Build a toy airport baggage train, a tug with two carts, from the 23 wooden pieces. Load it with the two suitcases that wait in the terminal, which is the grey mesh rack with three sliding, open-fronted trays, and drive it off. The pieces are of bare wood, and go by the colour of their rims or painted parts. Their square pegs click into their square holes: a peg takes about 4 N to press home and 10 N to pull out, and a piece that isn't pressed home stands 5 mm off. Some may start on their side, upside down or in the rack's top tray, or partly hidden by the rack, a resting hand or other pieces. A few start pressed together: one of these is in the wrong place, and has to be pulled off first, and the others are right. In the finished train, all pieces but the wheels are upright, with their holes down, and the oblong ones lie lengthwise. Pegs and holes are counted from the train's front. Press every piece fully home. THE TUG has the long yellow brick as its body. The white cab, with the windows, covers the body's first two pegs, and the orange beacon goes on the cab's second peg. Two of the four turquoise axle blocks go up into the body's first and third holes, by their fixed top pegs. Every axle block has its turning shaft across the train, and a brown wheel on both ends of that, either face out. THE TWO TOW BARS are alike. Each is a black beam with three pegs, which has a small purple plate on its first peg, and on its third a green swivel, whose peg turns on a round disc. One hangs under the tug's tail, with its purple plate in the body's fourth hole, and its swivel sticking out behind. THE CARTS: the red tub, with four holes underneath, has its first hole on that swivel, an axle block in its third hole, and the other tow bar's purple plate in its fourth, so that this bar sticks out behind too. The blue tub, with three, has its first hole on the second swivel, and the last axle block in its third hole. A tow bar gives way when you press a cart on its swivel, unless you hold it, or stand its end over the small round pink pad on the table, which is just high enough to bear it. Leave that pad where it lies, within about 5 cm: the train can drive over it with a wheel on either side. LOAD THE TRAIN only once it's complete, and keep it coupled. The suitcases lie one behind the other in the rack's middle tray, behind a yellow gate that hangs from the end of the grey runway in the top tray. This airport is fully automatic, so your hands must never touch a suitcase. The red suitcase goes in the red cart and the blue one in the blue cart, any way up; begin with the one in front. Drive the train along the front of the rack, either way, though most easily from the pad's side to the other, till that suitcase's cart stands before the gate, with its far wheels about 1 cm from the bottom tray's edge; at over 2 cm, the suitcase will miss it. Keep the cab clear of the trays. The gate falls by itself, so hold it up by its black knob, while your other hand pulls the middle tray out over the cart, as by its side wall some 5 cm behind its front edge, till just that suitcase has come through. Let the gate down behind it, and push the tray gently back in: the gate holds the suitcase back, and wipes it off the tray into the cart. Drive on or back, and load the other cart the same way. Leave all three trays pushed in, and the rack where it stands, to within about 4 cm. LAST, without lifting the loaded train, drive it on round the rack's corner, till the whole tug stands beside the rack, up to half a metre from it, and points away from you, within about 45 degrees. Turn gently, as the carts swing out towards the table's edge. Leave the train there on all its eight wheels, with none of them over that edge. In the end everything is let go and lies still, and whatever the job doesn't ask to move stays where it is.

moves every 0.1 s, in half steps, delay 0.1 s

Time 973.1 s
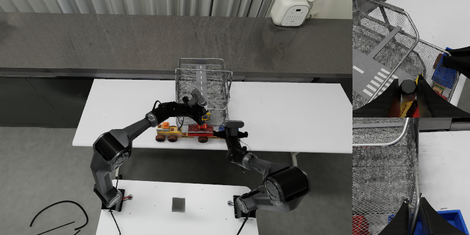C558 R560706367504543590600499495009 L531684372572559536545501411017

R494522480492498500492 L507438498507498487490
R494522486493498502492 L507438498507498487490
R494522492493498502492 L507438498507498487490
R494520494493500502492 L504438498507498487490
R494520494493500502492 L504438498507498487490
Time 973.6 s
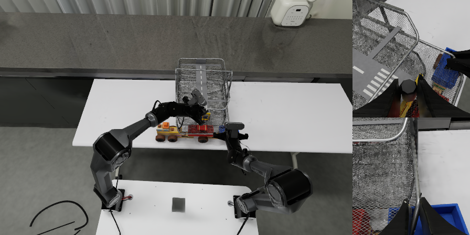C558 R560706365505543590600499495009 L531684372572559536545501411016

R494520494493498502492 L506438500507498487490
R494522494493498502492 L507440498507498487490
R494522494493498502492 L506440497507498487490
R494520494493500502492 L504438498508498486490
R494520494493500502492 L506438500508498486490
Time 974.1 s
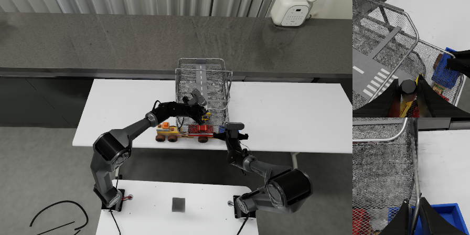C558 R560706365505543590600499495009 L531684372572559536545501411017

R494520494492498500492 L506440500505498486490
R494520494492498500492 L506438500505498486490
R494522494493498502492 L507438498507498487490
R493522496493498502492 L506438497507498487490
R494520497493498502492 L507438498505498486490
R494520497493498502492 L506440500508498486490
R494520497493498502492 L504440498507498487490
R494522497493498502492 L507440498507498487490
R494522497493500502492 L507440498505498486490
R494520497493500502492 L506438500505498486490
